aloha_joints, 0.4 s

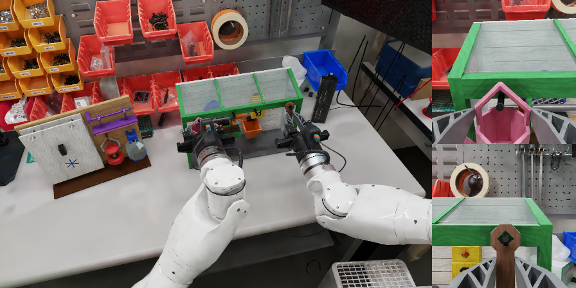R joints 20 -28 -50 -109 80 -40 -41, 625 -237 193, 98 13 13, 13 -99 0, 15. L joints 56 -94 -51 -106 -42 49 74, 601 25 201, 96 14 -25, 14 -99 -4, 45. Camera -8 10 774, 69 -3 -73, -8 -100 -3
[0.974, -1.636, -0.886, -1.843, -0.731, 0.855, 1.287, 0.54, 0.341, -0.497, -0.877, -1.908, 1.405, -0.696, -0.718, 0.18]

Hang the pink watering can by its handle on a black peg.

[0.976, -1.632, -0.885, -1.840, -0.732, 0.854, 1.285, 0.05, 0.277, -0.543, -0.874, -1.865, 1.331, -0.795, -0.794, 0.00]
